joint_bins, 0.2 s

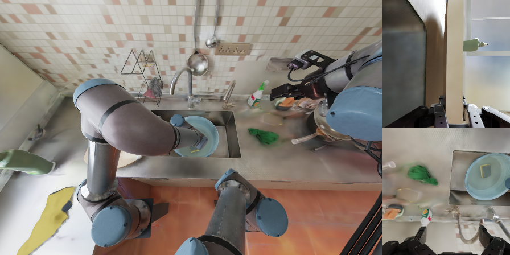R joints 44 -126 111 -94 -70 -41, 376 -347 615, 47 2 -88, 1 100 2, 88. L joints 46 -52 111 -66 -42 -84, 446 310 248, 4 100 -9, 1 9 100, 28. Camera 67 2 966, 49 -2 -87, -4 -100 0

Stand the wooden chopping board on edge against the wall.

128 128 128 128 128 128 255 131 122 132 124 131 132 1
